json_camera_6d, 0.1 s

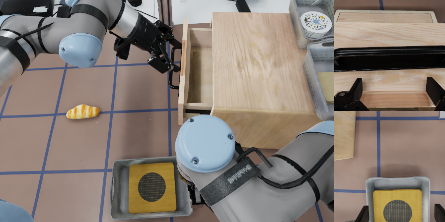R 66 170 557, 5 42 90, 6 90 -43, 88. L 39 -159 645, 74 33 58, 8 -91 41, 88. Camera 807, -5 -42 -91
{"right": {"position": [0.066, 0.170, 0.557], "rotation": [0.997, -0.077, -0.022, 0.060, 0.903, -0.425], "gripper": 0.088}, "left": {"position": [0.039, -0.159, 0.645], "rotation": [-0.666, 0.264, 0.698, 0.075, -0.907, 0.414], "gripper": 0.088}}

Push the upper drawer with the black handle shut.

{"right": {"position": [0.066, 0.171, 0.557], "rotation": [0.997, -0.077, -0.022, 0.060, 0.903, -0.425], "gripper": 0.088}, "left": {"position": [0.063, -0.158, 0.643], "rotation": [-0.665, 0.262, 0.699, 0.077, -0.907, 0.414], "gripper": 0.089}}
